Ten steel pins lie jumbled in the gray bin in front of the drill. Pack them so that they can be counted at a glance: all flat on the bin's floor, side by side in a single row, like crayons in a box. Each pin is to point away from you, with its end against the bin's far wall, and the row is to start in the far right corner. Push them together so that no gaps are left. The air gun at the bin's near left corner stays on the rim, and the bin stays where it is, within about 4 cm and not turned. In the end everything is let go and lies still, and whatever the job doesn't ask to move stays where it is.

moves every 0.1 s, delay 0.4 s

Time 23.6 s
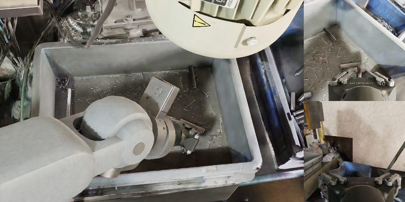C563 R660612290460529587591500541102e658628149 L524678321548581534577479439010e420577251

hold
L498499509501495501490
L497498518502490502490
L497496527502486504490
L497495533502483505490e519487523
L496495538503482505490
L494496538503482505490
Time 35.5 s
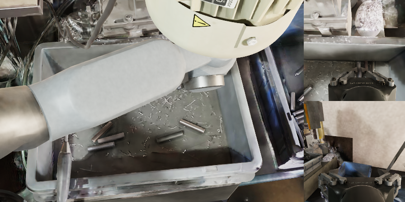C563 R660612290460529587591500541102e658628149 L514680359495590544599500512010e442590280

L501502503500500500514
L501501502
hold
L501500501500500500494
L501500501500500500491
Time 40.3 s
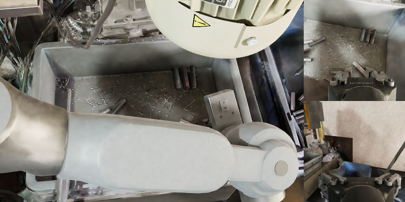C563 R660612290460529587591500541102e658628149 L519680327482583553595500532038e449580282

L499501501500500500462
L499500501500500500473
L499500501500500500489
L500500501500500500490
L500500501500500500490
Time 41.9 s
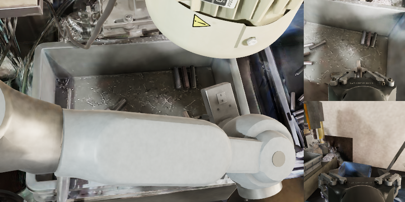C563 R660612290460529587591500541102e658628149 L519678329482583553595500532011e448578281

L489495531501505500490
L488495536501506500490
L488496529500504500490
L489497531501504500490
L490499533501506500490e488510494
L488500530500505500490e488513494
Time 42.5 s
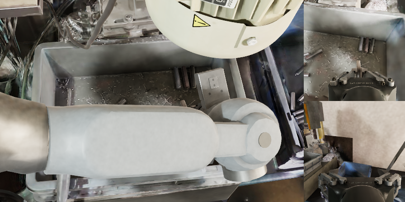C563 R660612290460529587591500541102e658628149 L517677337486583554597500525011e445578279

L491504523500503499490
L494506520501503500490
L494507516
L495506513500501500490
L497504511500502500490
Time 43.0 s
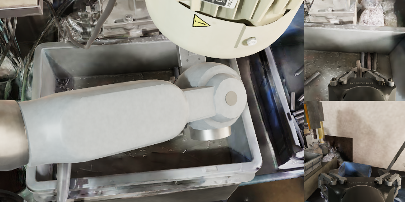C563 R660612290460529587591500541102e658628149 L512677351491583556599500515011e440581276

L496504509e497508500
L496504508e497509500
L497502505500500500490
L498502504
L499504503
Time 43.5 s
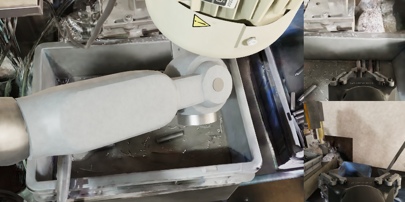C563 R660612290460529587591500541102e658628149 L510680358494582556599500511011e439583276

L499505503
L500504503
L500503502500500500514
L499501502
hold
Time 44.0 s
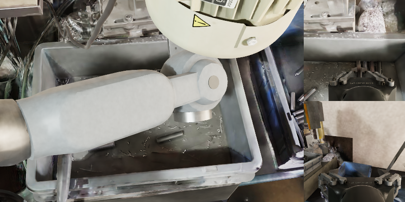C563 R660612290460529587591500541102e658628149 L509682359494583556599500511011e439585276

L499500501500500500494
L499501501500500500491
L499500501500500500493
hold
hold
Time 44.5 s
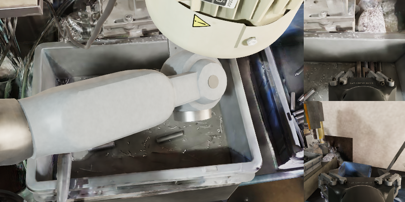C563 R660612290460529587591500541102e658628149 L510682359494583556599500511022e439585277

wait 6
L500494498
L500487497
L492487490500500500519
L484490485500500500519
L476494479500500500514
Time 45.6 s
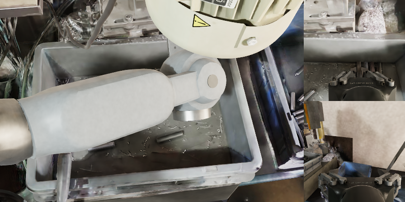C563 R660612290460529587591500541102e658628149 L509682360494583556599500511015e438585275

L474495476
L477497478
L479498478
L478499478
L479500479
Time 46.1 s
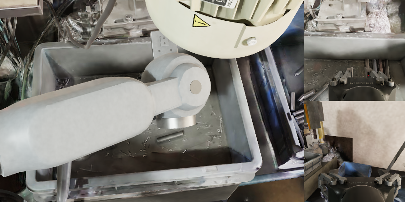C563 R660612290460529587591500541102e658628149 L501677354494582556599500512032e431584269

L489500487
L492500490
L491501490
L490502489
L493501491
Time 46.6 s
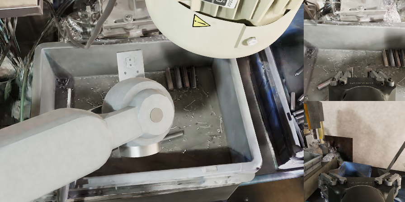C563 R660612290460529587591500541102e658628149 L489677343494583556599500512033e420585255

L494500493
L496501494
L497500495
L497500496
L497500496
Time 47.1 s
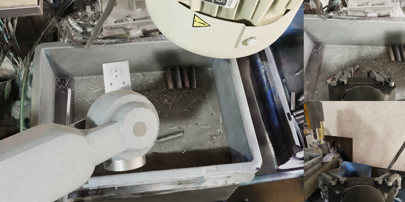C563 R660612290460529587591500541102e658628149 L484677339494583556599500512033e417586249

L497501496
L498500497
hold
hold
hold
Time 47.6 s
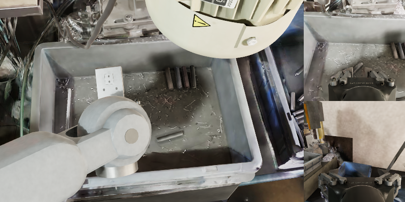C563 R660612290460529587591500541102e658628149 L482678337494583556599500511033e415587246

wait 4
L500505504
L500509508
L498512507
L497510506
L498507503
L499504502
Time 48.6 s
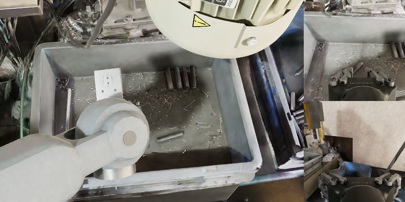C563 R660612290460529587591500541102e658628149 L482679338494582556599499511033e415588245

L499502501500499500467
L499502501500499500467
L499502500499500500478
L499502499499500500489
L499502499499499500489
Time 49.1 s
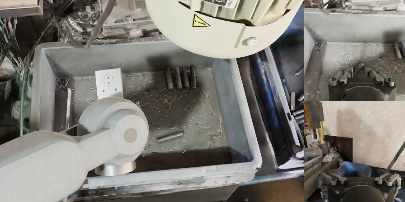C563 R660612290460529587591500541102e658628149 L482682340494582556599500511028e416588247

L499502499500499500489
L499493499
L500485499
L501486501
L501491503
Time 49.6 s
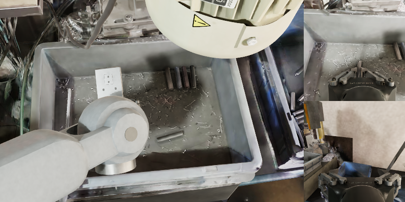C563 R660612290460529587591500541102e658628149 L482682340494582557599499511012e416588247

L500497501
L500497501
L501497501
L501497501
L501498501
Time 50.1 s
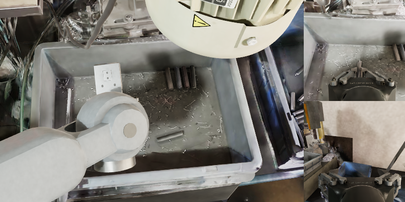C563 R660612290460529587591500541102e658628149 L481679340494583556599500512012e416587247

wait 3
L508498506500498500490
L517496512500497500490
L525495518500496500490
L527497520500494501490
L521498516500495501490
L521500516500495500490
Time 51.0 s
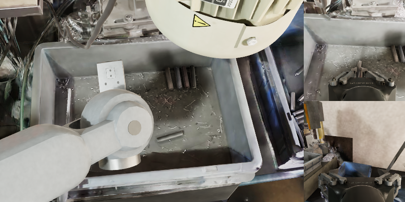C563 R660612290460529587591500541102e658628149 L484677341493583556599500513012e417586250

L521502518500494500490
L522501517500496500490
L514505515500496500490
L509508514500496500490
L508509512500497500490
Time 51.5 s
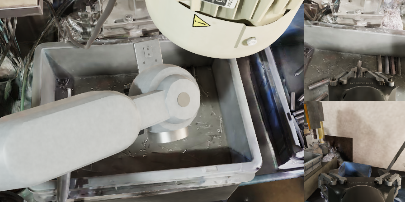C563 R660612290460529587591500541102e658628149 L498676350487583555597500523012e430583267

L506506510500497500490e510510510
L505505508e508510508
L504505507500498500490
L503504506
L502503503
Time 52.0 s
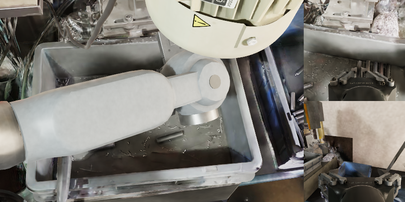C563 R660612290460529587591500541102e658628149 L504679356484583554596500528012e438584276

L499504503
L499505502
L499506503
L500506503
L499505502500500500514
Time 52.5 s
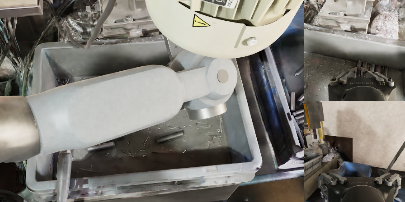C563 R660612290460529587591500541102e658628149 L505680358483583554595500530012e441587278

L499503501
L499502501
L499502500500500501493
L499502500500500501490
L499502500500500500492
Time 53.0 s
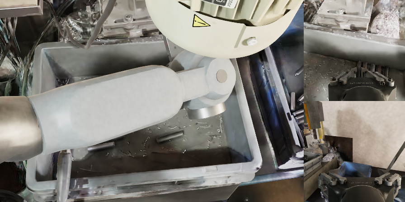C563 R660612290460529587591500541102e658628149 L505682359484583554595499530021e441587278

hold
hold
hold
hold
hold
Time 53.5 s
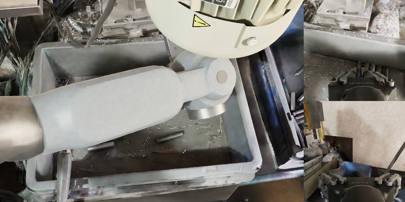C563 R660612290460529587591500541102e658628149 L505682359483583554595500530014e441587278

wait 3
L501493499
L501486498
L501487494500505500509
L502493491499510501509
L501497485499514501507
L502496483499517501500
L501497481499519501500
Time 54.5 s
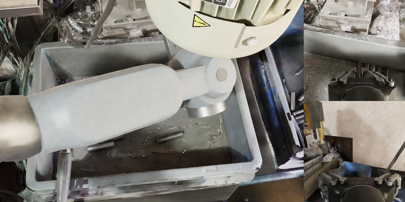C563 R660612290460529587591500541102e658628149 L505679358484582554596500528016e439586276

L503497481499519501500
L501498480499518501500
L502497481499519501500
L501498481499519502500
L501498482499518502500
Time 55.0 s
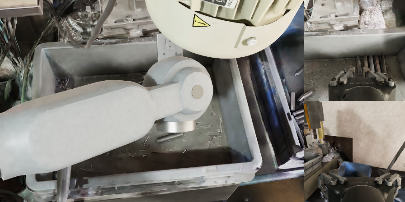C563 R660612290460529587591500541102e658628149 L505678352498583556600502502022e431585269

L502498481499518501500
L501498482499518501500
L501499482500518501500
L501499482500518502500e492488483
L501500481499518502500e495484485
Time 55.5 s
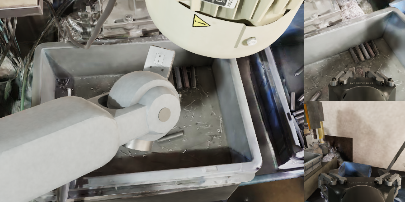C563 R660612290460529587591500541102e658628149 L506677342515584552594505465022e422584257

L500499483500519502500
L498501482500518501500
L499501482500517501500e497489488
L500500483500518502500e500484492
L500500483500518502500
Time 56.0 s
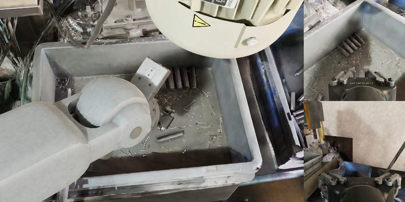C563 R660612290460529587591500541102e658628149 L506676335528585545578507438022e418581249

L499500491500510501500
L499500493500508500500e503485498
L501499491501511501500e505481500
L498501491501511502500
L499500495500506501500
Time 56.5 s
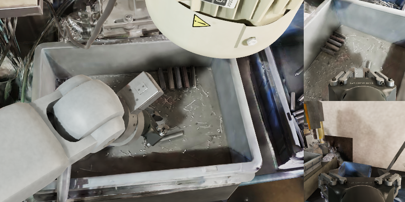C563 R660612290460529587591500541102e658628149 L506677325539586534555508417022e416577243

L499500497500504500500
L500499496501506500500e507483502
L500500495501507500500e508480503
L499500495500506501500
L498501495500506501500
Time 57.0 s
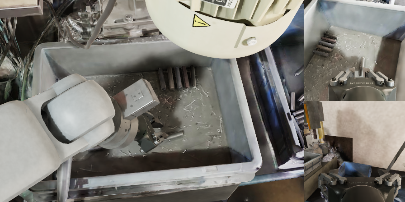C563 R660612290460529587591500541102e658628149 L506677322543586529541510409022e417572243

L500500497501505501500
hold
Le503494501
Le503494501
hold
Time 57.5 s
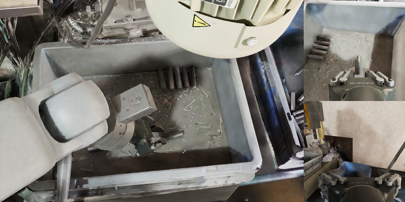C563 R660612290460529587591500541102e658628149 L506678319545586524531511406022e419568243

hold
hold
L504504502
L508509504
L507511504
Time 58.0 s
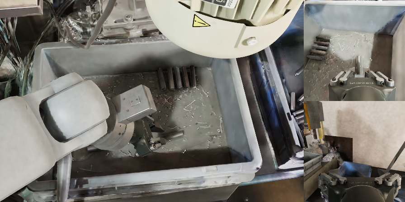C563 R660612290460529587591500541102e658628149 L506678319545586524530511405022e420567244

L505509504
L502505503
L501502502e505494505
L500501502500500500490e505493504
L498501501500500500490
L498500501500500500480
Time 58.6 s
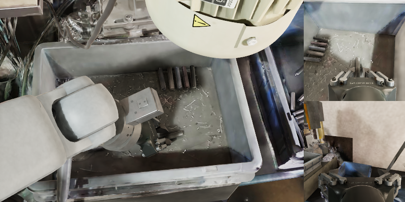C563 R660612290460529587591500541102e658628149 L509682320545586524530511405022e422566248

L499500501500500500485
L499500501500500500490
L499500501500500500490
L500500500500500500490
L500492499
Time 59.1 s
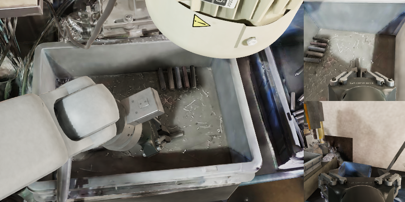C563 R660612290460529587591500541102e658628149 L509682321545586524530511405011e423565249

L501483498
L502487498
L502496499
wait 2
L499499503499495500490
L498499508499490499490
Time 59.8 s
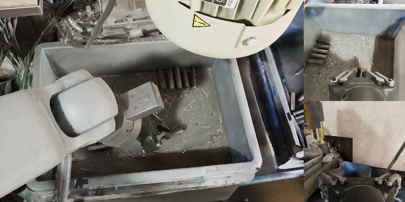C563 R660612290460529587591500541102e658628149 L509678321545586525530511405011e423564247

L498497514499486499490
L498498516499482499490e506494505
L498497518499481500490e509490507
L496498516499482500490
L496497517499482500490
L497498517499481499490e513489511
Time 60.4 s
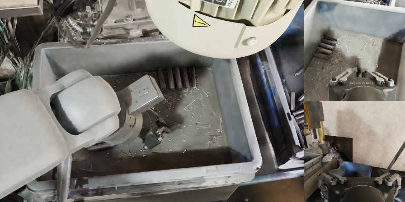C563 R660612290460529587591500541102e658628149 L508677325542586530546509412011e423564248

L498498518500481499490e517485513
L494499518500481500490
L494499518499481500490
L496498519500482499490
L497498520500482499490
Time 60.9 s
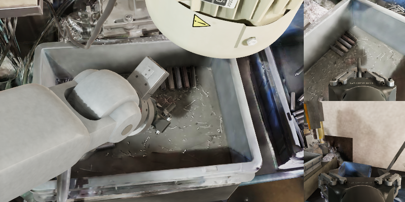C563 R660612290460529587591500541102e658628149 L506676334529586542576506436011e428561253

L496500519500481499490e518494516
L497500521500481499490e519495518
L496502520500481499490
L496503521500481499490
L496503520501482499490
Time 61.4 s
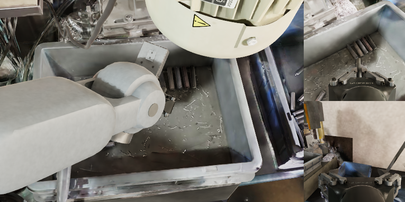C563 R660612290460529587591500541102e658628149 L504676342516586548593503462011e434558259

L498502514501489499490
L498503510500491500490e499515509
L498504510500490500490e498519509
L500504510500491498490
L499503509500493499490
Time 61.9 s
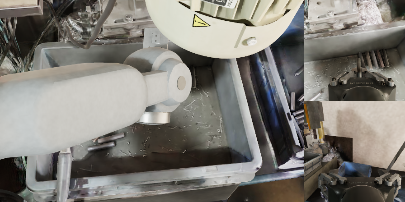C563 R660612290460529587591500541102e658628149 L502678352502586550600501495011e442559268

L499502508501494500490
L500501505501497500490e494516503
L500503502e489520501
L499505502
L500505503
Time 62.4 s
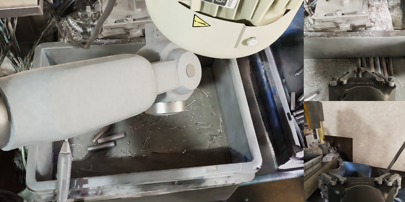C563 R660612290460529587591500541102e658628149 L501680355496586550600500509011e442564271

L499504503
L500502502500500500514e495511501
Le495510500
hold
L500499501500500500494
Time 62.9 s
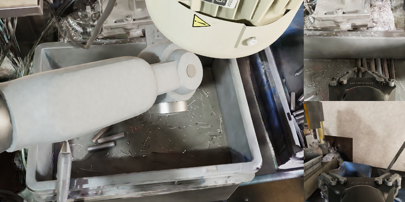C563 R660612290460529587591500541102e658628149 L501682356495586550599500510011e440569273

L500499501500500500491
L500499501500500500493
hold
hold
hold
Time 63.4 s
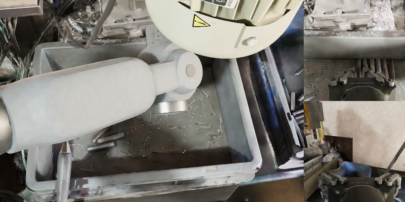C563 R660612290460529587591500541102e658628149 L501682357495586550599500510019e439572273

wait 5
L500494498
L500487497
L497488494501495500540
L493493492501491500540e491511496
L488497486500486500531e489516497
L485497484501483499512
